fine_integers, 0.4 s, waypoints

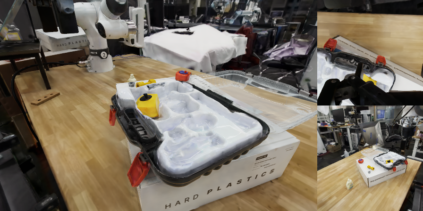R 306 -80 304, -3 -4 -100, 9 99 -4, 84. Camera 196 -368 330, 67 55 -50, 64 -77 0
30624,-8045,30367,-1441,-31131,636,8440

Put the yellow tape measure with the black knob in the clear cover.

43649,-15400,23190,-5252,-30927,-22,8440
